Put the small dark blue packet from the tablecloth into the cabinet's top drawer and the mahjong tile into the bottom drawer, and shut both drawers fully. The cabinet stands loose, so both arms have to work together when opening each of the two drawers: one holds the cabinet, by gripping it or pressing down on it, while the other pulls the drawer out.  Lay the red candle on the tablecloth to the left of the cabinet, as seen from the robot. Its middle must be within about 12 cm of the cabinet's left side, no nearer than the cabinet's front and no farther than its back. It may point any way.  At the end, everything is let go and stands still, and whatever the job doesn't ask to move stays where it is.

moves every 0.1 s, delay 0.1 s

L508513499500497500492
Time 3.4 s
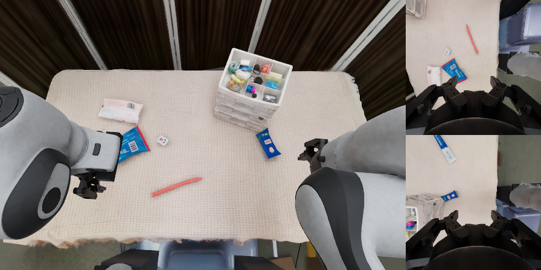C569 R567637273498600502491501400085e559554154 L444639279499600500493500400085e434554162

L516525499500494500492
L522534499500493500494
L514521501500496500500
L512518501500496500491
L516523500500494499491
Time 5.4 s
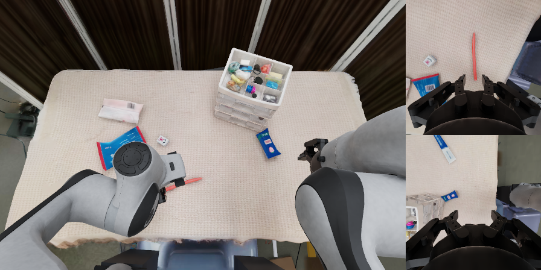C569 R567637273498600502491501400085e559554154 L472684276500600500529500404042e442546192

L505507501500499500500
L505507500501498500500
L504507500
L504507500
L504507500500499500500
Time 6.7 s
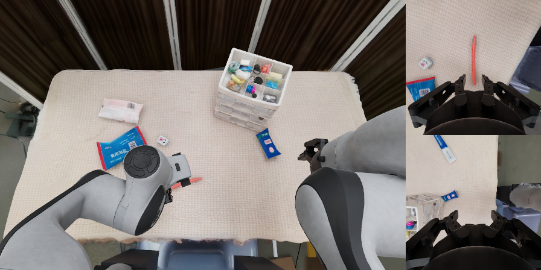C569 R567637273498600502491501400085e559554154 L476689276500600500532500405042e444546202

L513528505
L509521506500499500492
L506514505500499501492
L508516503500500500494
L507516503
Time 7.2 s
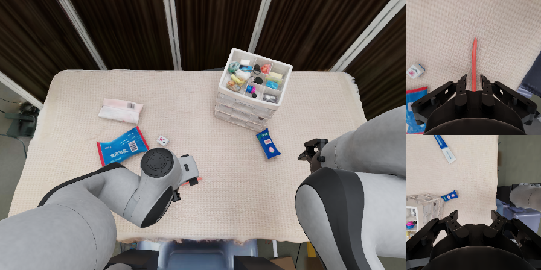C569 R567637273498600502491501400085e559554154 L481701278500600500533500405033e446549217

L503509503
L500506502
L500507501
L500509500
L501508501
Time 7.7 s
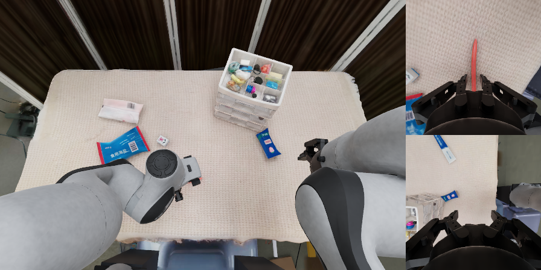C569 R567637273498600502491501400085e559554154 L482706279500600500533500405033e446551225

L501507501
L500504501
L500504500
L500503501
L500502500500500500466
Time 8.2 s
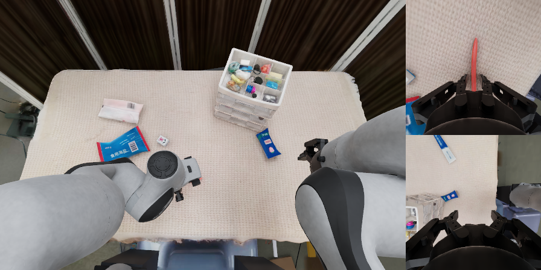C569 R567637273498600502491501400085e559554153 L482708279500600500533500405033e447552228

L500501501500500500466
L500500501500500500470
L500500501500500500479
L499500500500500500488
L499500500500500500488
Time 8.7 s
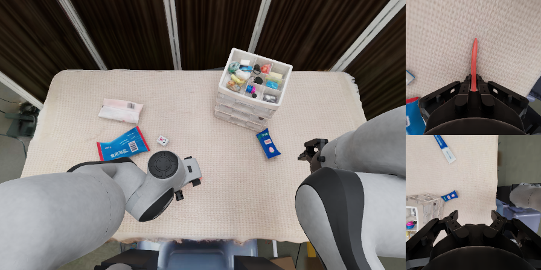C569 R567637273498600502491501400085e559554153 L482709279500600500533500406011e447551225

L499500500500500500488
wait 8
L500477500
L500453500
L498449513500497501490
L498464523499494500490
L497491535498492499490
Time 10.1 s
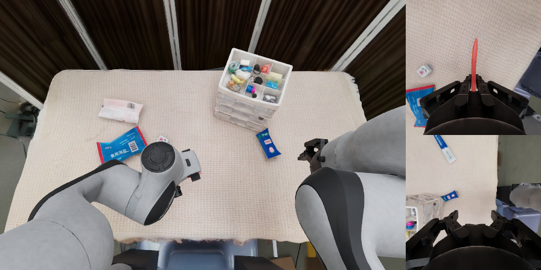C569 R567637273498600502491501400085e559554153 L481691284500600500537500407011e446548212

L496499537499491499490
L498501535499491500490
L500499523499495500490
L498499525499495500490
L497499530500492500490
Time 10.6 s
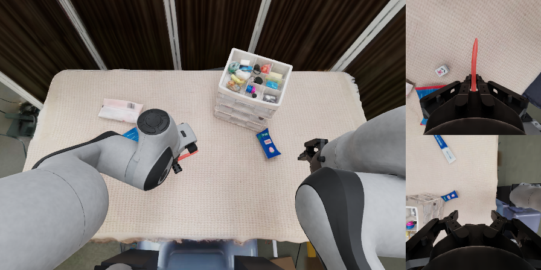C569 R567637273498600502491501400085e559554153 L480691299502600499550498413011e444550223

L496500538499491500490
L497501526499495500490
L499500524499495500490
L501498529500492500490
L499499540499491500490
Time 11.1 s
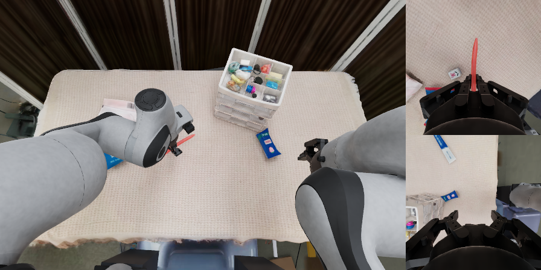C569 R567637273498600502491501400085e559554153 L478691314503600498561497421011e443554232

L499501526499494501490
L503501523499494500490
L507498528500492500490
L506499539499491500490
L503501525499495500490
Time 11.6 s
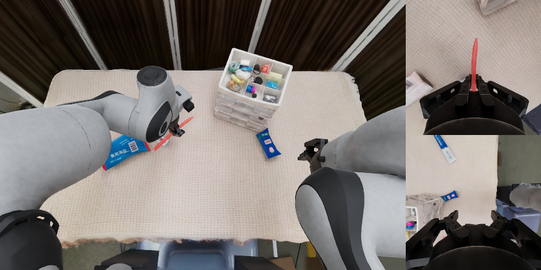C569 R567637273498600502491501400085e559554153 L479691330504600497572495431011e443559242

L507500522500495500490
L510498526500492500490
L513498538499490500490
L508501524498494500490
L510499522499495500490
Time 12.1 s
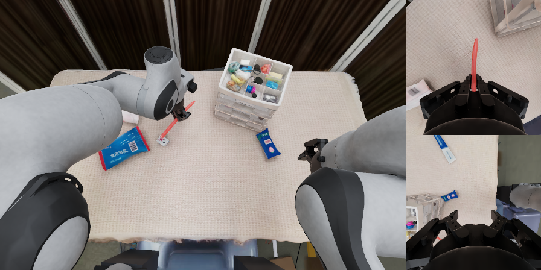C569 R567637273498600502491501400085e559554153 L484692344505600497580494440011e445567251

L514498525500492500490
L519498535500491499490
L513501524499494500490
L510500523499494500490
L513498527499492500490
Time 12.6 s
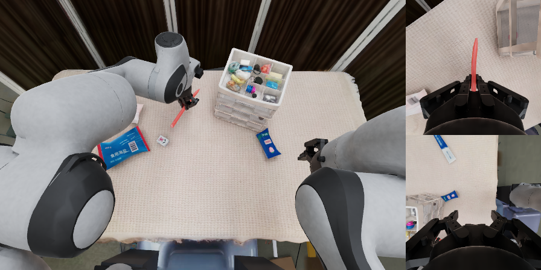C569 R567637273498600502491501400085e559554153 L490692355506600497587493451011e448575259

L519498535499491499490
L513500523499494500490
L511507520499494500490
L512513520499493500490
L514515521500495499490
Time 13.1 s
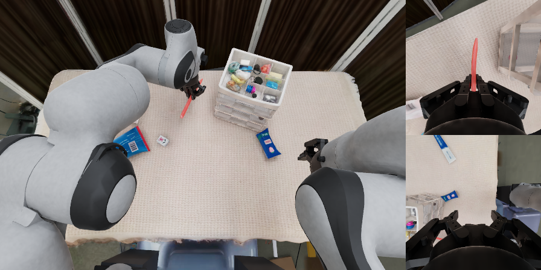C569 R567637273498600502491501400085e559554153 L497695368508600497592492462011e452585265

L510516511
L503513502
L502513501
L503513501
L503509502
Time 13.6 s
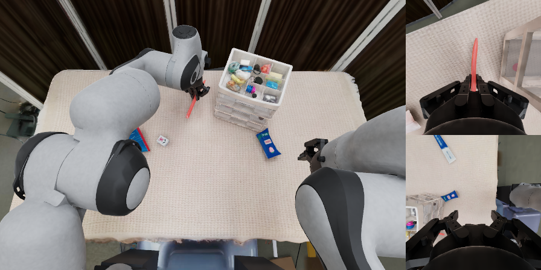C569 R567637273498600502491501400085e559554153 L500703369508600497593491464011e455593269

L502506502
L502506502
L502507502
L502506502
L502505502
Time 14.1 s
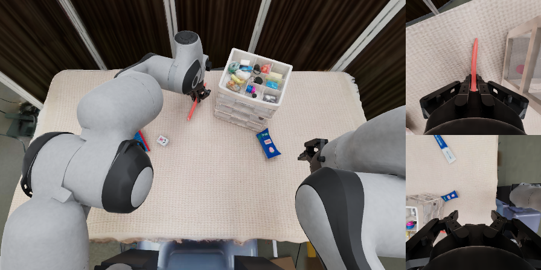C569 R567637273498600502491501400085e559554153 L501707369508600497593491464011e455595270

L502502502
L501500502
L500499502
L500499502
hold
L501499501
hold
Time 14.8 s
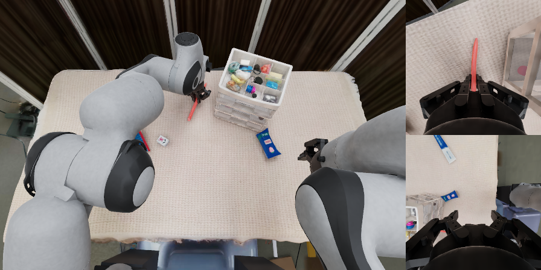C569 R567637273498600502491501400085e559554154 L501708370508600497593491464011e456596270

hold
hold
R496506512503494496493 L500500501500500500516
R492511523505487492493 L500500501500500500516
R489515525505487491487 L498485501500500500516
R493512521504490493492 L495470501500500500507
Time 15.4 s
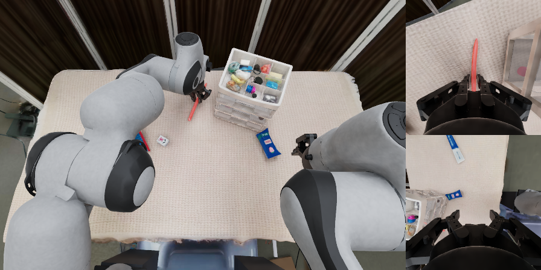C569 R564640280507600507506507400076e559552158 L501707370508600497593491464027e455595270

R496507518504491494494 L493460501
R493510521504489493492 L495464499500505500500
R490514526505487491492 L499471498501510498500
R490516529506486490487 L502476498503513497500
R490515528506486491493 L501477497504516496500
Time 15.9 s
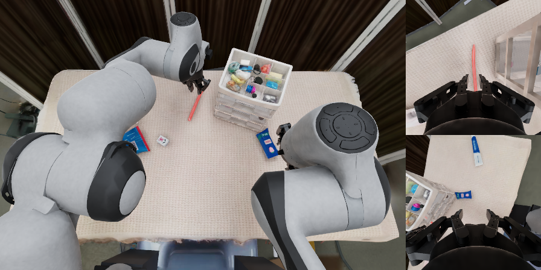C569 R560646292518597519530513405060e558549167 L500689371510600499587491452027e453587266

R491514527506486491487 L503480497504517496493
R491514527506486490492 L503481497504517496493
R490515526506486490490 L503480498504517496493
R489515527506486491495 L503480498504517496500
R489515527506486491500 L503480498504516496495
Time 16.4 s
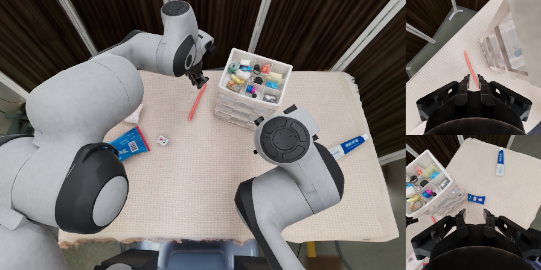C569 R554653306527590535557514419043e555546181 L501678371516599502567491426018e449580263

R489516527507486491500 L504480497504516497500
R487516526507486490500 L503480497504517497500
R488516526507486490500 L503480497504517496500
R487516526506487491500 L503480497503517496495
R486516526506486491500 L502480497503517496495
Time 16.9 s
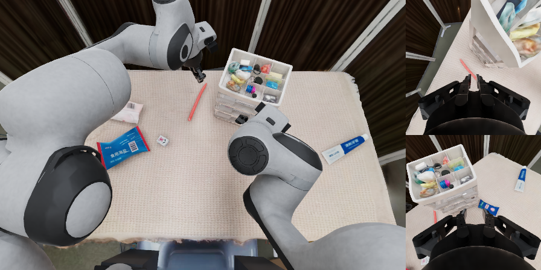C569 R548661319530580552578510439042e555547198 L503667370523597504540494408014e445576261

R486516526507486491500 L504479497503517496494
R486516526507486491500 L504479497504517496500
R486517525507486491500 L503480497504517497495
R485516525507486491500 L504480497504517497500
R490509515504492495500 L503480498503517496495
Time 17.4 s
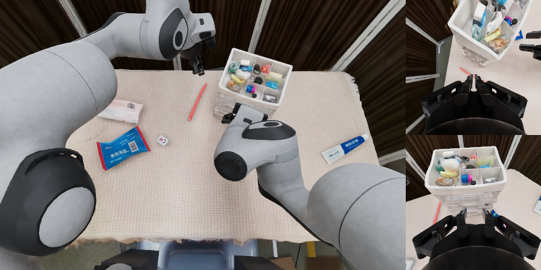C569 R540670332527568568593500463042e559549214 L505656369529596503508500400005e442574259

R497503505 L503479498503517496500
R501497500 L505480497503517496500
L511482497504517496500
L520486496504516496500
L523491496503514497500
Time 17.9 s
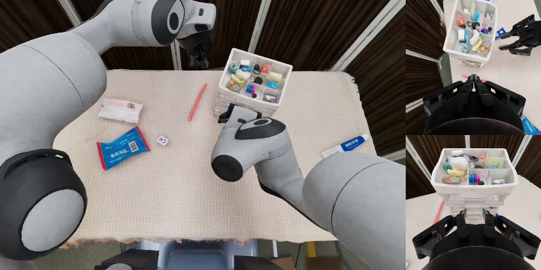C569 R539670333526567569594500465042e559551218 L510646368536593499477508403002e441573259

L519495496501510498490
L514497498501508499497
L511497499502507499498
L512498498501505499499
L511499498501504499499
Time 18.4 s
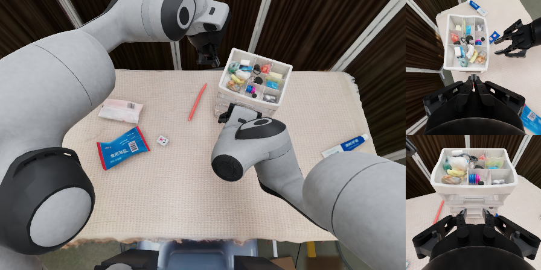C569 R539670333527567569594499465042e559551218 L518644366538592496464511407001e443575260

L508499499501504499499
L507499499501503499499
L507499499500503500499
L508500498500504500499
L507500499501503500499
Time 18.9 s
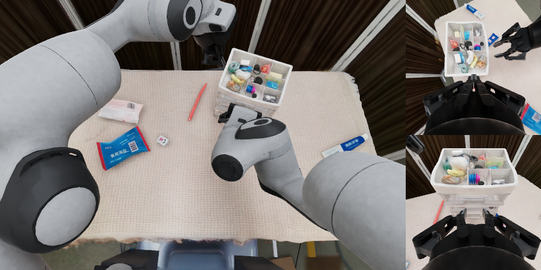C569 R539670333526567569594499465042e559551218 L522643366539592495458513410001e444576261

L504500500
hold
hold
hold
L505506500
L510513500
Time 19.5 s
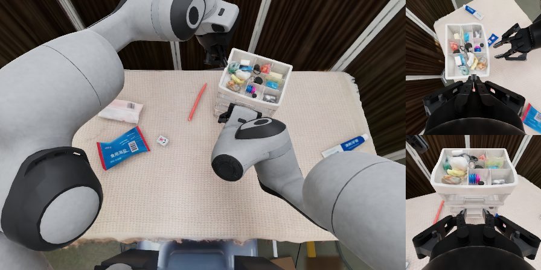C569 R539670333526567569594500465042e559551218 L523644365539592495457513411001e445577262

L509516500
L504514501
L498509501
L499508501
R503503509 L500507500
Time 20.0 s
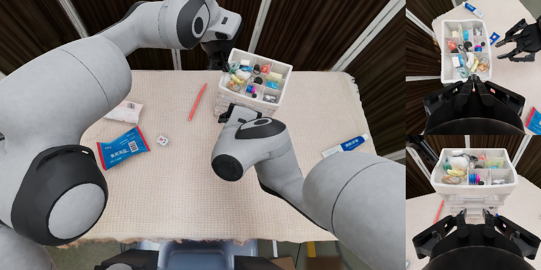C569 R539670333526567569594500465042e560551219 L525650365539592495457513410001e445579263

R505505516 L501506501
R504505514 L500503500
R503504510 L500503501
R501502508 L500503501
R502503511 L500503501
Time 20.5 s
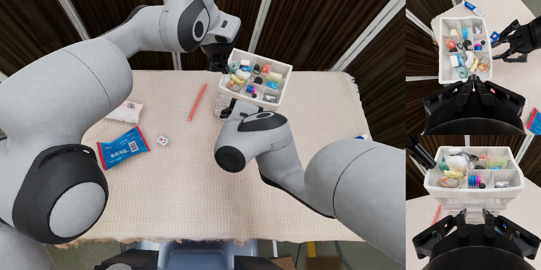C569 R541672339526567569594500465042e562553223 L525652365539592495457513410001e445579263

R502503507
R502502504 L500502500
R501501504 L500503500
R502502507 L500503500
R502503507 L500504500
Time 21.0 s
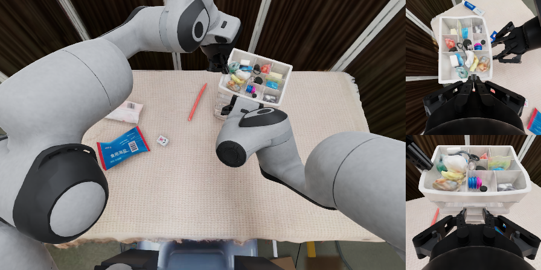C569 R542674342526568569593500465042e563554226 L525652365539592495457513410001e445579263

R501502504 L499506501
R500500502 L499508501
R500499501501500500516 L499508501
R500499501501500500516 L499508501
R500500500501500500514 L499508500
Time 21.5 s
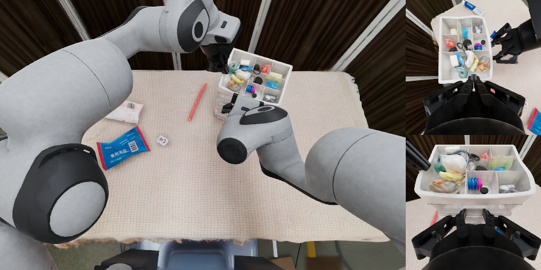C569 R543675343526568569594500465054e563555228 L525652366539592495457514411001e445579263

R500499500501500500505 L499508500
R500497501 L499508500
R500497501 L499508500
R500497501 L499508500
R500497501 L499508500
R500498501 L499508500
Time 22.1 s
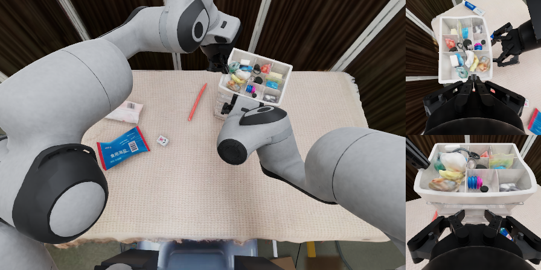C569 R543675343526567569594500465056e563555228 L525652366539592496458514411001e445579263

R500498501 L499508499
L499508499
L499508499
L498508499
L498508499
L498508498
L499508498
L499508498
L499508498
L498508498
R499499495 L498508498
R497500491 L498508498
R492500477 L498509498
R489500468 L498509498
R492501475 L498509498
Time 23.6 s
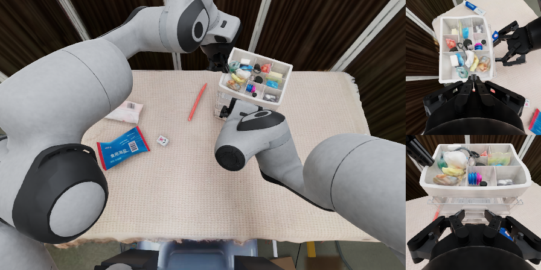C569 R540674336526567570594500465056e561553224 L525652366539592496458515411001e445579263

R492501476 L498509498
R492502476 L499509497
R492502475 L498509497
R492502477 L498509498
R494502482 L498509498
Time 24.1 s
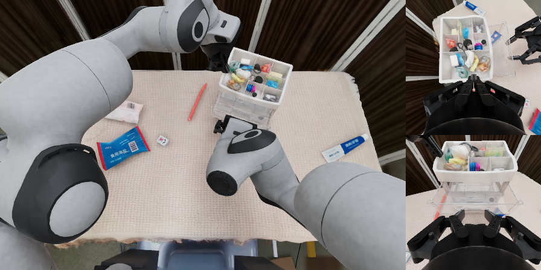C569 R536674325526566570594500465056e557550215 L525652366540592497458515411001e445579263

R494503481 L498509497
R495503482 L498509497
R497503489 L498509497
R498503491 L498509497
R498503491 L498509498
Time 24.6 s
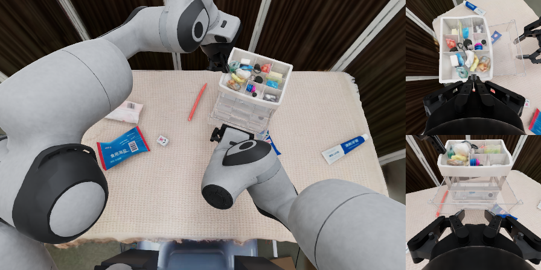C569 R533674319526566570594501465056e555548210 L526652366540592497458515411001e445579263

R497503489 L498509498
R498503491 L498509498
R498503493 L498509498
R498503493 L498509498
R498503493499500500496 L498509498
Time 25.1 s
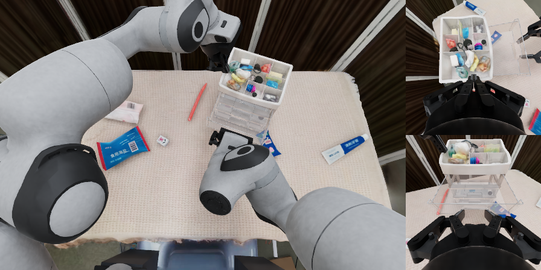C569 R532674316526566570594501465056e554548208 L526652366540592497458515411001e445579263

R499503493 L498509497
R500503496 L498509497
R500506496 L499508499
R499507496 L499508499
R499507496 L499508499
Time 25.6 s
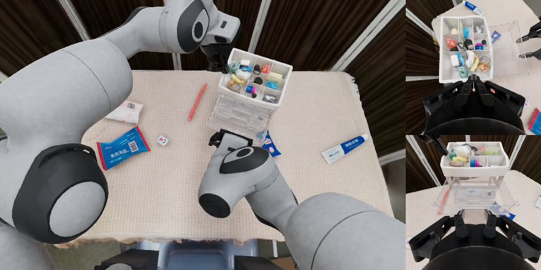C569 R532673315526566571593501464051e554548207 L525652366539592496458514411001e445579263

R499507496 L499508499
R499507496 L499508499
R500505497 L499508499
R500502499 L499508499
L499508499
L499508499
R498500493 L499508499
R496499487 L499508499
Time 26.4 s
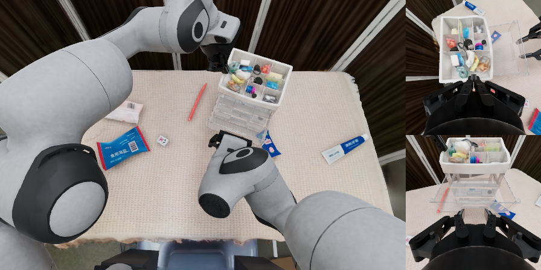C569 R532675314526567569594500465051e554548206 L525652366539592496458514411001e445579263

R500494480499505503500 L499508499
R505490478499511506500 L499508499
R511492481499514508505 L499508499
R513497484498515509505 L499508499
R515500486498516509506 L499508499
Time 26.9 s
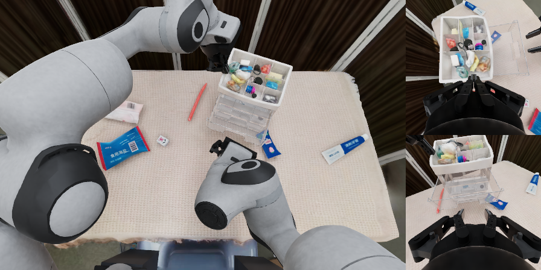C569 R534672304531572563584510447056e551546196 L525652366539592496458514411001e445579263

R515498486498516509500 L499508499
R514498485498515509500 L499508499
R515499484498515510500 L499508499
R515499485498516510500 L499508499
R514499485498515509500 L499508499
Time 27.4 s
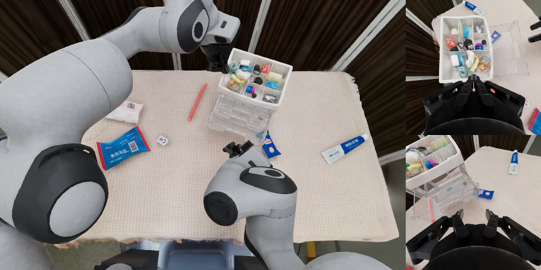C569 R543672297534579550561522424058e551546188 L525652366539592496458514411001e445579263

R513499486498515509507 L499508499
R514499487499516510507 L499508499
R513500489498516510507 L499508499
R513500490498515509500 L499508499
R513501492498515509500 L499508499
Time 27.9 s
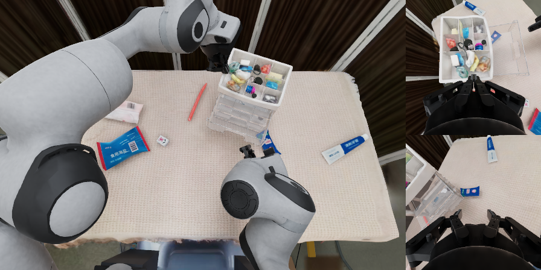C569 R549672291533587537531527409067e553546182 L525652366539592496458514411001e445579263

R513501494499515509500 L499508499
R512502496498515510504 L499508499
R512503497498516510500 L499508499
R511503499498516510505 L499508499
R510504500498515509500 L499508499
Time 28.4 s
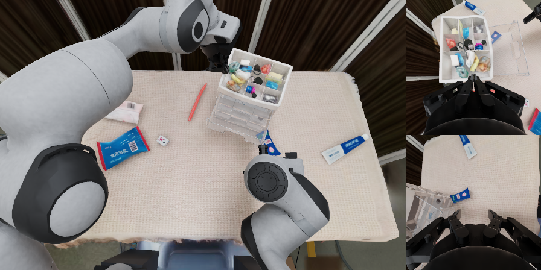C569 R556674288526593526497528404071e556546182 L525652366539592496458514411001e445579263

R510505503498515509500 L499508499
R511506504498516510500 L499508499
R510506507498516510500 L499508499
R509506508499515510500 L499508499
R509506510499515510500 L499508499
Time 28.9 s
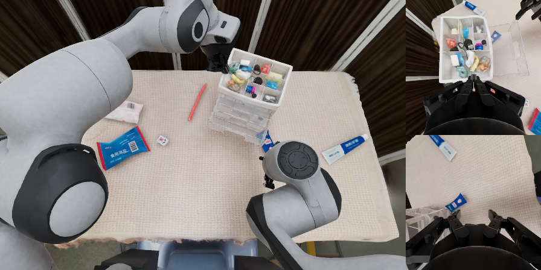C569 R562677290515597517465522409072e559546189 L525652366539592496458514411001e445579263

R510508511499516510500 L499508499
R509508513498516510500 L499508499
R508508515498515510500 L499508499
R508508515498515510500 L499508499
R509509515498515510500 L499508499
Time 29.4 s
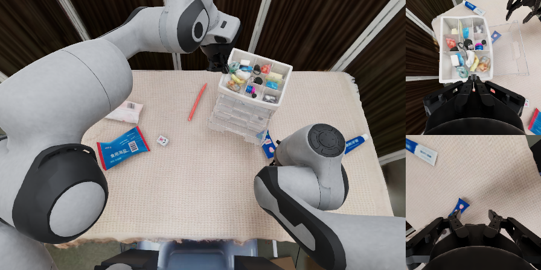C569 R568681296501599512435510424072e562546199 L525652366539592496458514411001e445579263

R508509516498515510500 L499508499
R508509516499515510500 L499508499
R509508516499515509500 L499508499
R509508515499516510500 L499508499
R508508515498514509500 L499508499
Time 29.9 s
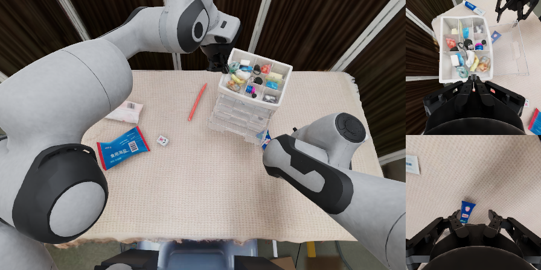C569 R572686304487598512415495447072e564548210 L525652366539592496458514411001e445579263

R507506513499511508500 L499508499
R506505510499509506500 L499508499
R503502505500505503500 L499508499
R503502504499504502500 L499508499
R503502505499505503500 L499508499
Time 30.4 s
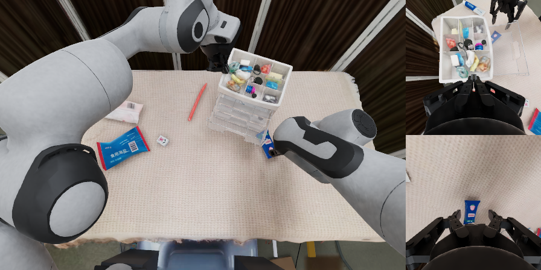C569 R575688308480597513409486460072e565551217 L525652366539592496458514411001e445579263

R505504507500506504500 L499508499
R506504507500506504500 L499508499
R504503506500506504500 L499508499
R502502505499504503500 L499508499
R502500503 L499508499
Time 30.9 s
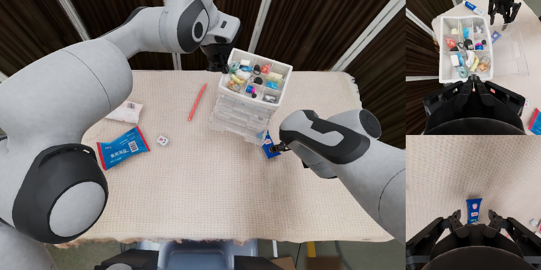C569 R576690310474596514407480470072e565552220 L525652366539592496458514411001e445579263

L499508499
L499508499
L499508499
L499508499
L499508499
L499508499
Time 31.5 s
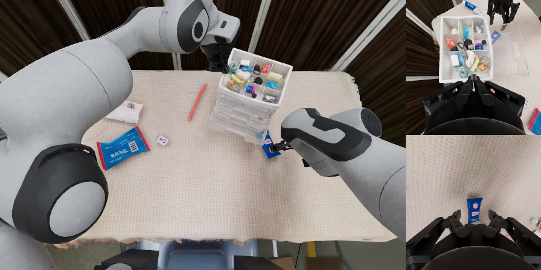C569 R577690311474596514407479470072e566553222 L525652366539592496458514411001e445579263

L499508499
L499508499
R495513503500502500500 L499508499
R492524505500503500500 L499508499
R492525506 L499508499
R495518506501502499500 L499508499
R496511506 L499508499
